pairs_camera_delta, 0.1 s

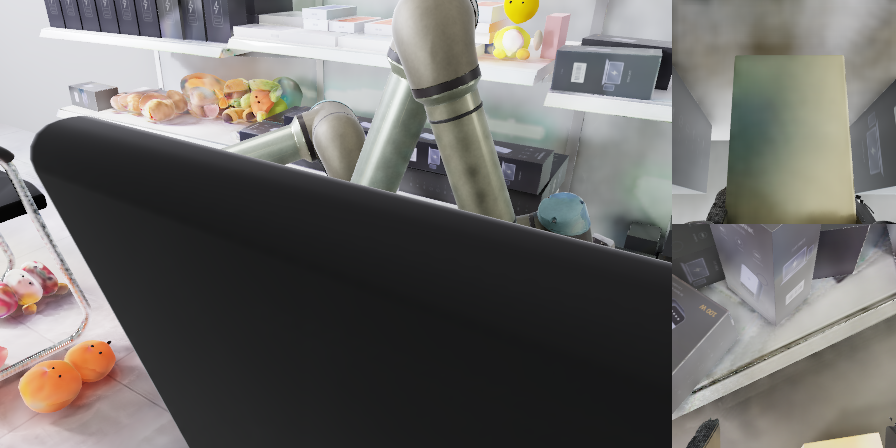R 501 184 1081, 42 66 62, 51 39 -76, 84. L 290 31 1648, 50 1 86, -84 -25 49, 58. Camera 1012, 0 -89 -45

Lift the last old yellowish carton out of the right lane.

R: position x=+0 y=+0 z=+0 rotation rx=+0.0 ry=-0.1 rz=+0.0 grip=+1 | L: position x=-16 y=-8 z=-20 rotation rx=+3.1 ry=+2.4 rz=-3.9 grip=-1
